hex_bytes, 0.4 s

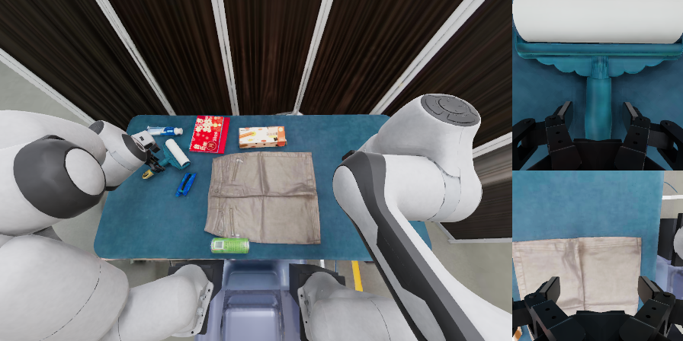R 249 533 159, -1 100 -3, -4 -3 -100, 85. L -459 806 353, 10 99 9, 64 0 -77, 55. Camera 837, -1 93 37, 100 1 0

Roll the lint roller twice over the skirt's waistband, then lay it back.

80080080080080080000578080348C7FC7FB7FD59B
